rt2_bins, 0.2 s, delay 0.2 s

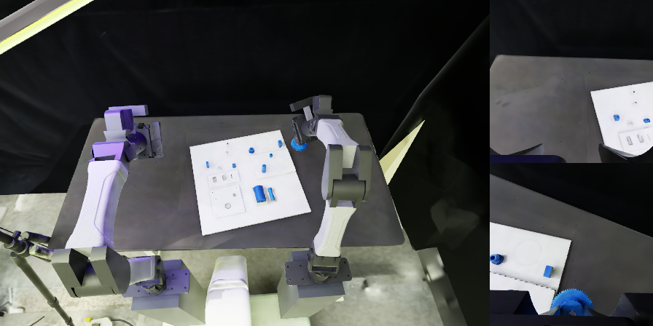R 458 -264 84, 60 26 -76, 38 -93 -2, 29. L 337 248 234, 75 -1 -66, -1 -100 0, 73. Camera -196 -26 926, 56 -2 -83, -6 -100 -2

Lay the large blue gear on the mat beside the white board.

0 125 125 113 128 128 128 255 128 128 128 128 128 128 3
